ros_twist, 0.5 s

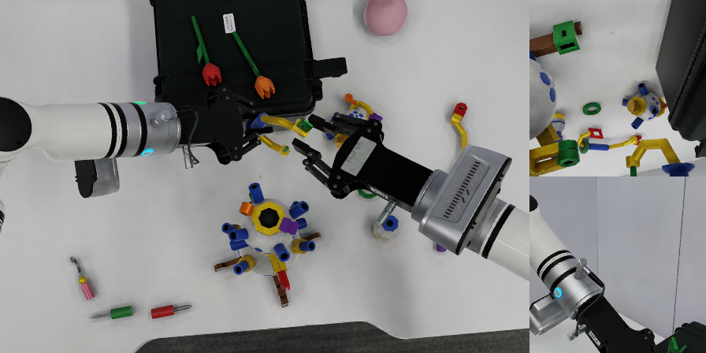R 393 -38 287, 58 77 -28, 81 -59 3, 28. L 442 21 201, 22 -76 -61, 97 13 19, 14. Camera 160 27 977, 27 -1 -96, -5 -100 0

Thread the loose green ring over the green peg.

right_twist: {linear: {x: -0.001, y: -0.055, z: -0.022}, angular: {x: -0.08, y: 0.23, z: -0.02}}
right_gripper: {position: 0.029}
left_twist: {linear: {x: 0.000, y: 0.000, z: 0.000}, angular: {x: 0.00, y: 0.00, z: 0.00}}
left_gripper: {position: 0.000}
